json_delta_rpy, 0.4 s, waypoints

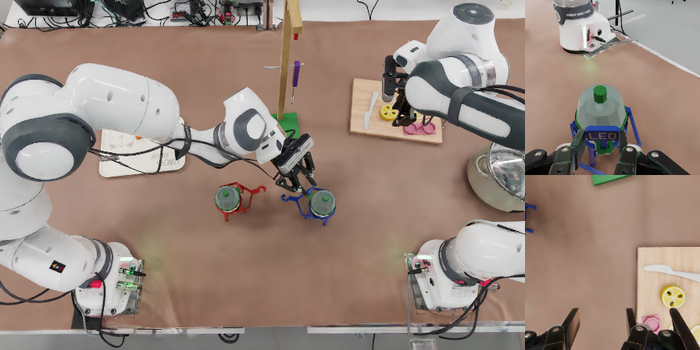R 384 -355 267, 0 1 -100, 99 -15 0, 50. L 203 -103 159, -51 -59 -62, -76 65 0, 35. Camera -92 24 1045, 36 1 -93, 0 -100 -1

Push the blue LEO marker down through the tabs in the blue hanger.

{"left": {"position": {"x": 2.4, "y": -5.5, "z": -23.7}, "rotation": {"roll": -0.6, "pitch": -0.2, "yaw": 0.1}, "grip": 0.00}}
